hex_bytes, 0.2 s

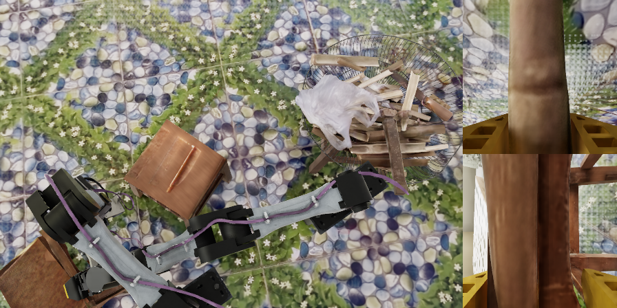R -404 1030 -52, -87 46 -18, 39 86 34, 58. L -445 1160 117, -47 86 -17, 54 13 -83, 35. Camera 1348, 0 96 28, 100 0 0

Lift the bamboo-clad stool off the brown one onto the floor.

806867837805806818CFB8348118647FF8027FFFFF
